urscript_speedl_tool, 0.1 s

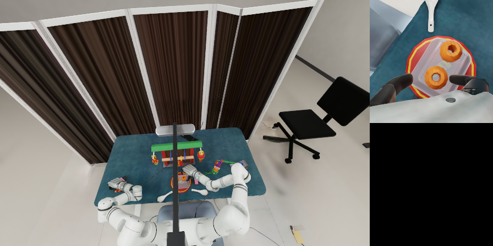R -43 1143 479, -41 86 -30, -57 1 82, 53, tips 0 95 121, -9 137 139, -14 82 80, -29 82 69, -48 84 66. L -570 1171 402, -9 99 -10, -83 -2 55, 54, tips -3 89 120, 13 134 140, 14 82 76, 29 81 63, 47 85 58. Camera 1255, -3 73 69, 100 4 0

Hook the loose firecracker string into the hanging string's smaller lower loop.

speedl(in_tool([-0.048, -0.110, -0.099, -0.10, 0.02, -0.03]), a=5) # right
rq_move(97) # right
set_thumb([0.000, 0.000, 0.000]) # right
set_index([0.000, 0.000, 0.000]) # right
set_middle([0.000, 0.000, 0.000]) # right
set_ring([0.000, 0.000, 0.000]) # right
set_little([0.000, 0.000, 0.000]) # right
speedl(in_tool([-0.105, -0.024, -0.017, 0.04, -0.42, -0.25]), a=5) # left
rq_move(235) # left
set_thumb([0.000, 0.000, 0.000]) # left
set_index([0.000, 0.000, 0.000]) # left
set_middle([0.000, 0.000, 0.000]) # left
set_ring([0.000, 0.000, 0.000]) # left
set_little([0.000, 0.000, 0.000]) # left
